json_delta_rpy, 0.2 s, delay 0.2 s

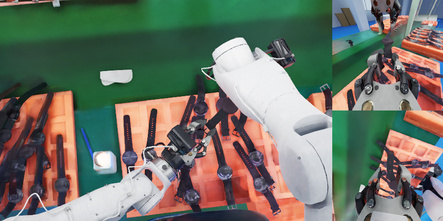R 501 -222 216, 11 -33 -94, -94 -33 1, 42. L 405 -97 186, 62 -79 -1, -79 -62 0, 20. Camera 191 37 1280, 24 -2 -97, -10 -99 0

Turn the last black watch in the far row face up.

{"left": {"grip": 0.00}}
